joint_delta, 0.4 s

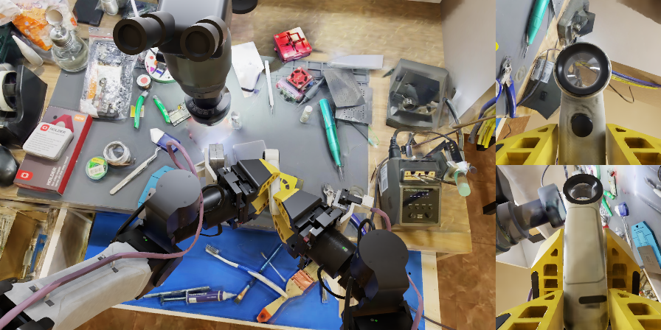R joints 13 73 20 39 -36 97, 307 -59 168, 63 75 -20, -32 2 -95, 28. L joints -29 95 36 45 24 -100, 351 -41 152, 58 -78 -23, 35 -2 94, 32. Camera 128 -30 761, 37 5 -93, 12 -99 0

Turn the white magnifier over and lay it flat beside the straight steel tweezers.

R500500500500500500539 L500497500500499503486
